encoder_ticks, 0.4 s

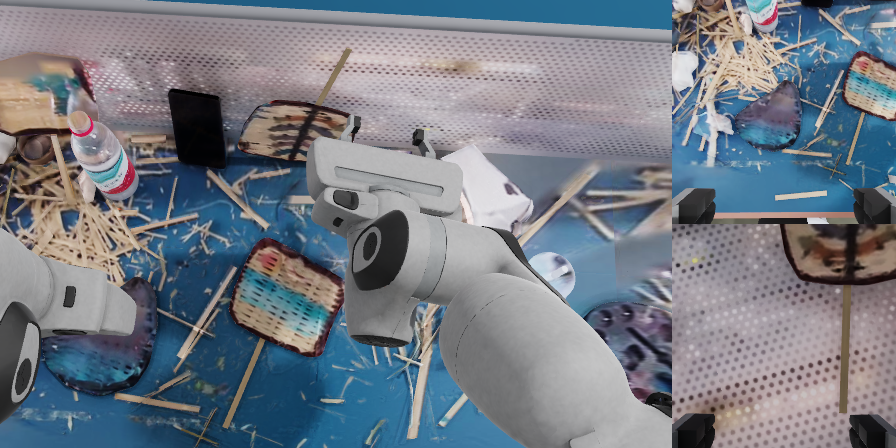R joints 26 15 1 -127 -145 129 40, 611 -67 257, 99 0 -11, 3 96 27, 77. L joints 0 -39 0 -159 0 120 45, 327 302 304, 1 -1 -100, 0 -100 1, 78. Camera 144 -29 1252, 32 2 -95, 6 -100 0
2342,2223,2057,601,395,3515,2503,77,2042,1600,2049,236,2045,3417,2559,78

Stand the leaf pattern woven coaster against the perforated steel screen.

2341,2191,2057,559,386,3499,2529,78,2042,1600,2049,236,2045,3417,2559,78
